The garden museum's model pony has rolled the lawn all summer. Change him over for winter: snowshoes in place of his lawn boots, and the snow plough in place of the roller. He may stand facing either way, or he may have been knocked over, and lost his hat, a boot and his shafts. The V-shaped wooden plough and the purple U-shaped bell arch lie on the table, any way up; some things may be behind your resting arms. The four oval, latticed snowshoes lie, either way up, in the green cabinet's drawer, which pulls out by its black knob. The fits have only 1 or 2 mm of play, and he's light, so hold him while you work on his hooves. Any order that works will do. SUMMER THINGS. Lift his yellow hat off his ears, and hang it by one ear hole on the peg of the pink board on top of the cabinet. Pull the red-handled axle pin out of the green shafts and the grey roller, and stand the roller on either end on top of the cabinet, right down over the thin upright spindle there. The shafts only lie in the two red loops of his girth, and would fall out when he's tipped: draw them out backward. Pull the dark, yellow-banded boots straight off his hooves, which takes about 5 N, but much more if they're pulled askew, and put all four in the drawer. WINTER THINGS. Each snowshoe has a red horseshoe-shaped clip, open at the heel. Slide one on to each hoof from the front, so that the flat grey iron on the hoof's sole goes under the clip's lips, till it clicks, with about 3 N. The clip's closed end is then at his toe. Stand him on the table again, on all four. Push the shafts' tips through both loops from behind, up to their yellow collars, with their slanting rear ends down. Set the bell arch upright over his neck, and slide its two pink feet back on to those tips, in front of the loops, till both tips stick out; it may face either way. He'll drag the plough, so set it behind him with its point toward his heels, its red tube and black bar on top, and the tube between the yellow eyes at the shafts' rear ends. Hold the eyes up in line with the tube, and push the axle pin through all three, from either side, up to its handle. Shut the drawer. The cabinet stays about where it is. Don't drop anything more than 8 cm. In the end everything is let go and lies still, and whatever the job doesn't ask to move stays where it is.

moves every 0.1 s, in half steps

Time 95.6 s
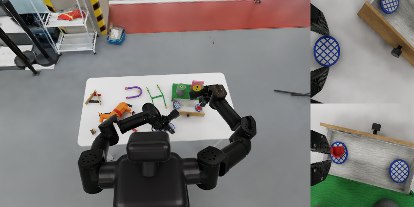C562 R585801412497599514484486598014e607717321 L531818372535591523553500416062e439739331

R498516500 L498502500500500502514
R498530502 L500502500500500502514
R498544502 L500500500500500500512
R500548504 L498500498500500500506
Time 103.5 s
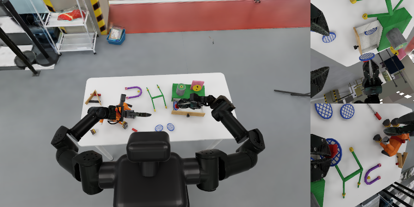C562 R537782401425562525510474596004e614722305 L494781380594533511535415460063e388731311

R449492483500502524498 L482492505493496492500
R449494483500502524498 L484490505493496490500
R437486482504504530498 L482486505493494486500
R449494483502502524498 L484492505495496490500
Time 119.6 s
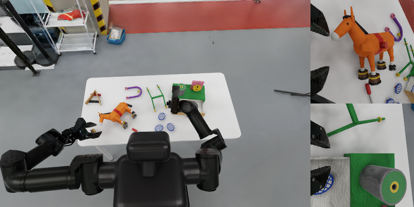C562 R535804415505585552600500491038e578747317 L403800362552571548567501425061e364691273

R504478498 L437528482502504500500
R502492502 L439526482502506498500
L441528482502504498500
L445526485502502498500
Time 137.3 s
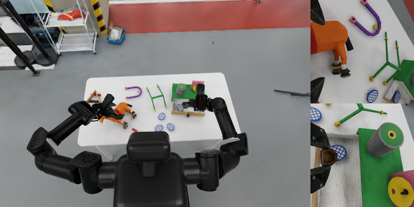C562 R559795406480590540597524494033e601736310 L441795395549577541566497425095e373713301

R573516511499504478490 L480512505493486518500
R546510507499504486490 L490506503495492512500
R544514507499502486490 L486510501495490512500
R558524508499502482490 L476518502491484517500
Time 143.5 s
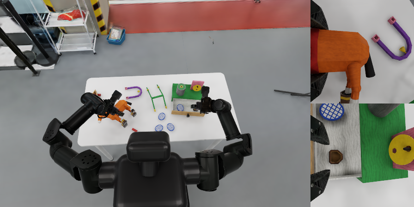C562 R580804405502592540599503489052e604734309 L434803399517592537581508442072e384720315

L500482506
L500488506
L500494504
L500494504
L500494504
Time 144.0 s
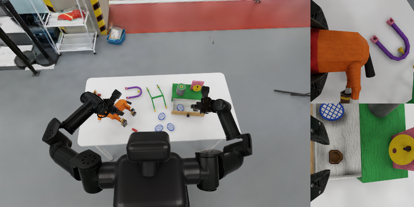C562 R580804405502592540599503489052e604734308 L434802400517591537581509442072e383719315

L500496502
hold
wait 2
R484488495503502508500 L510490503508500495490
R471476490507504518500 L520480503515502487490
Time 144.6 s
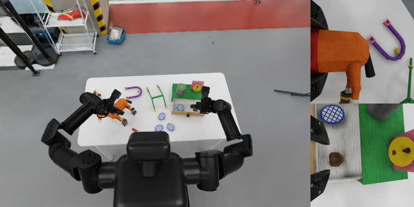C562 R577802405498591541599507489052e605734307 L435800401519589541581509443072e382719313

R457464485508506527500 L530472502521502481490
R449456483508506531500 L536470502523502479490
R465470488507504520500 L526480500517502487490
R477478491505504514500 L528478498519502485490
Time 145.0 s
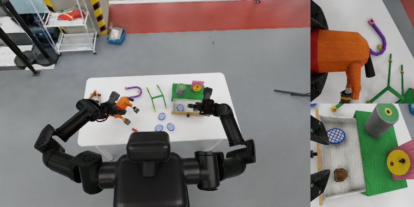C562 R569795402484587546596524486052e607735300 L441794402530579553582507443072e377718304

R471476488505504516500 L540464505527502478490
R467472488507504518500 L544460501532504474490
R467472488507504520500 L546464497530504474490
R467474488505504520500 L544464497528504474490
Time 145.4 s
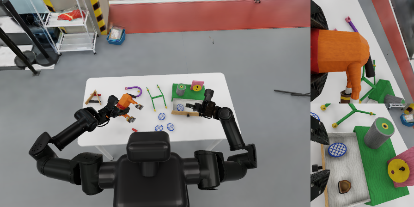C562 R563789400474583550591538485052e608737294 L450785404544559568582506443072e373719295

R467474488505504520500 L546462499530504474490
R465472490507504520500 L544462501530502474490
R467472488507504520500 L544468497528502474490
R465472488507504520500 L544470499530502474490
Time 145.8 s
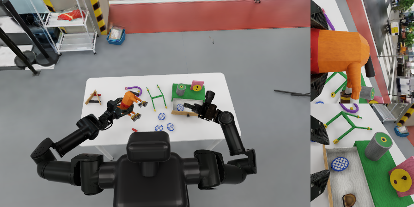C562 R556784398464576554585551485052e607740289 L459775405554532578581504442072e374723291

R467474488505504518500 L544468499530502474490
R465474488505504520500 L544468499528502474490
R467472490507504520500 L544466501530502474490
R467472488507504520500 L544466503530502474490e550570495
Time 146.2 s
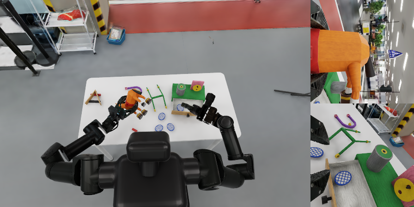C562 R549778396456568558577563485052e605743283 L468766406559503581581503441072e381734290

R465472488505504520500 L544468503530504474490
R465472488505504520500 L540462505530502474490
R467470488507504520500 L538460506530500474490
R467472488507504520500 L536464504528502476490
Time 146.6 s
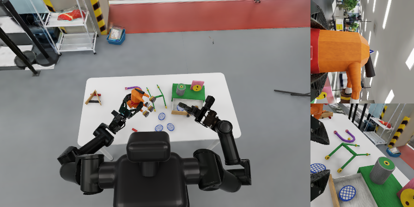C562 R543773394449560562568572486052e601746278 L476758407559478578580501440072e392746292

R467472488505504520500 L534468506525502478490
R467472488505504520500 L522478507519500485490
R467470490507504520500 L516482505513500489490
R465472488507504520500 L506492502506500494490
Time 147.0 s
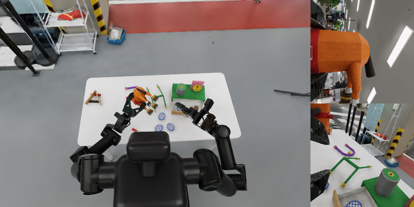C562 R535766391442548566555583488052e596750272 L481753407556461573579500439072e405753295

R467472488505504520500 L504496500
R467472488505504520500
R467470490505504520500
R467472488505504520500
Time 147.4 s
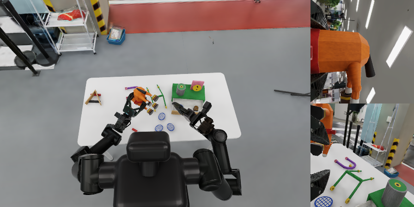C562 R529761389438537569543590490052e589754267 L481753408556460573579500439072e406754296

R467472488507504520500
R467472488507506520500
R467472488505504520500
R463472488505504520500e476506474
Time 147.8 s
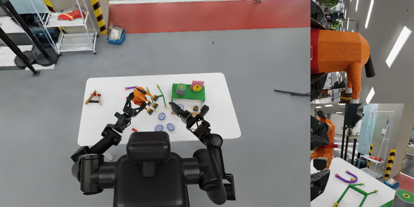C562 R522755387436525573529595493052e582757261 L481752407556460573579500439072e406754296

R465472490505504520500
R461474484505502520500
R465472486505504520500
R467474488505504520500e487498477
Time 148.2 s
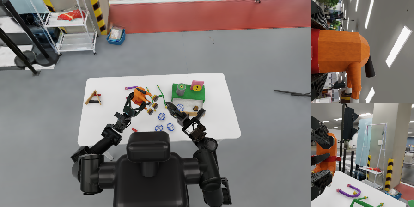C562 R516749385436512576515599497052e577757257 L481752407556460573579500439072e406754296

R469476490505502518500e503494482
R473486488503500512500
R479486491501502510500
R482488493501502510500
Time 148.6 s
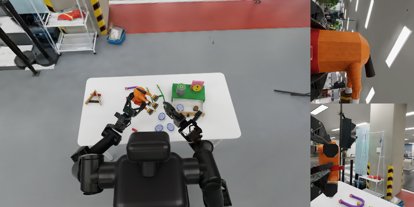C562 R511745383436505577507600499052e576757254 L481752407556460573579500439072e406754296

R486490495501500508500e520492497
R490492497502500506500e528490500
R486492493502500504500
R484492493502500506500
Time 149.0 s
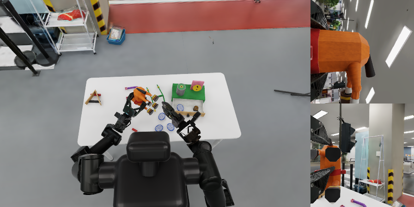C562 R510744383436502577503600500052e578756253 L481752407556460573579500439072e406754296

R486490495501502508500
R492494498e512496499
R496498498e518494503
R496502498
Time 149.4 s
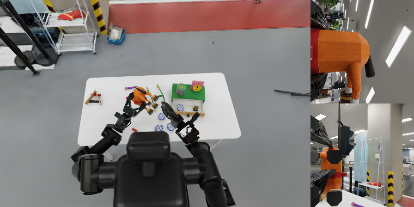C562 R508743382437499578500600501052e579755253 L481752407556460573579500439072e406754296

hold
hold
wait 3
R489500511
R481498521498500498500
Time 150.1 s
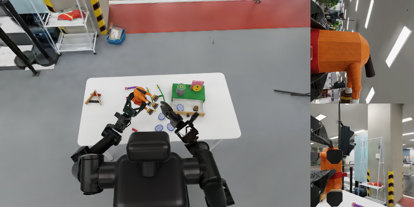C562 R507743383437500578500600501052e578756254 L481752407556460573579500439072e406754296

R470498530
R468496534e499514548
R470498532e505510546
R474500526
